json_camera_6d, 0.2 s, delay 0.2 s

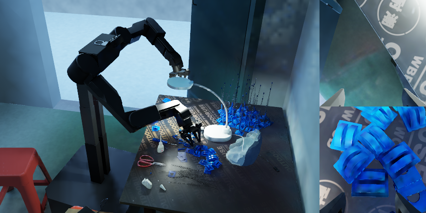R 191 193 1801, 42 91 2, -76 36 -54, 52. L 133 -150 2223, 19 90 39, -71 40 -58, 59. Camera 1204, 0 -83 -56
{"right": {"position": [0.191, 0.193, 1.801], "rotation": [0.497, -0.211, -0.842, -0.761, 0.359, -0.539], "gripper": 0.052}, "left": {"position": [0.133, -0.150, 2.223], "rotation": [0.676, 0.161, -0.719, -0.711, 0.400, -0.578], "gripper": 0.059}}

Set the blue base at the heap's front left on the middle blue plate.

{"right": {"position": [0.195, 0.199, 1.801], "rotation": [0.494, -0.208, -0.844, -0.762, 0.363, -0.536], "gripper": 0.053}, "left": {"position": [0.133, -0.150, 2.223], "rotation": [0.676, 0.162, -0.719, -0.711, 0.400, -0.578], "gripper": 0.060}}
